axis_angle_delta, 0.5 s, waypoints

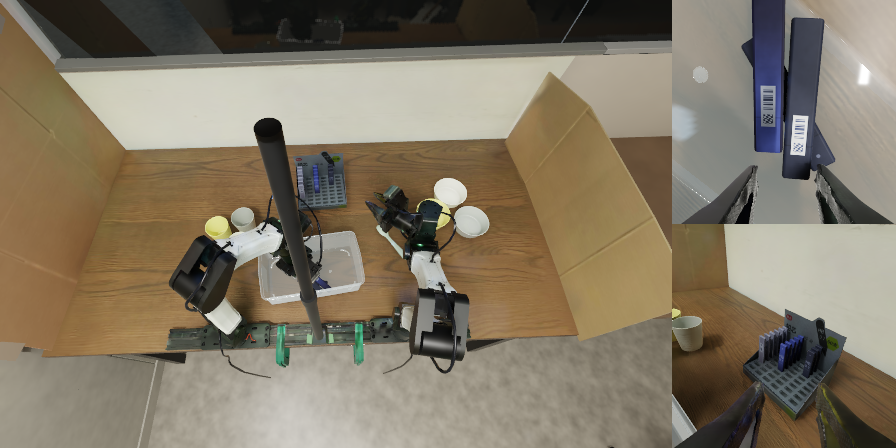R 333 -168 234, 70 71 -10, 71 -69 11, 33. L 195 54 39, -12 -24 -96, -75 66 -7, 37. Camera -166 -43 1007, 48 -2 -88, -4 -100 0

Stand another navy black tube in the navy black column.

right rotation: 0.51 0.25 -0.82 0.1; gripper: 3.3
left position: -0.4 0.4 -0.9; rotation: 0.66 0.57 0.50 2.1; gripper: 3.7
